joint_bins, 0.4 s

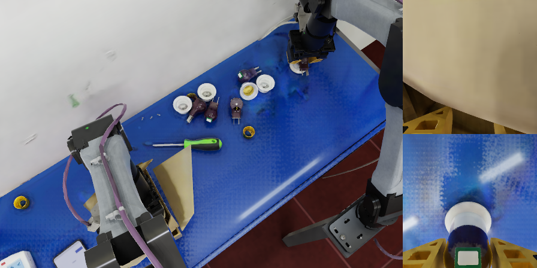R joints -18 124 94 -58 1 13, 397 -367 46, 4 -4 -100, -52 -85 1, 33. L joints -9 117 89 -88 4 -95, 274 176 93, -45 1 -90, 89 -4 -45, 30. Camera 129 149 816, 30 -21 -93, -58 -82 0

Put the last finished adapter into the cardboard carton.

143 111 163 81 110 175 0 129 108 152 135 148 124 81
